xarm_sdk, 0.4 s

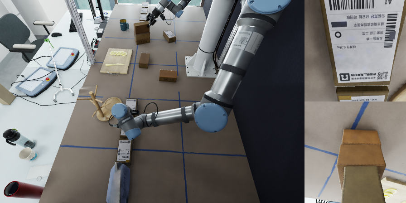R 505 -376 174, 65 28 -71, -40 92 1, 70. L 574 569 79, -1 -49 -87, 100 -1 0, 87. Camera 408 1111 1003, 1 -57 -82, -100 -3 1
right.set_servo_cartesian([505.1, -375.6, 174.2, 179.5, 45.0, -156.9])
right.set_gripper_position(681)
left.set_servo_cartesian([574.3, 568.7, 78.9, -179.7, 29.1, 89.6])
left.set_gripper_position(846)

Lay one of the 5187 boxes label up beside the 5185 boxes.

right.set_servo_cartesian([506.7, -376.9, 179.4, 179.7, 45.3, -156.8])
right.set_gripper_position(219)
left.set_servo_cartesian([574.4, 568.8, 78.8, -179.8, 29.2, 89.5])
left.set_gripper_position(850)
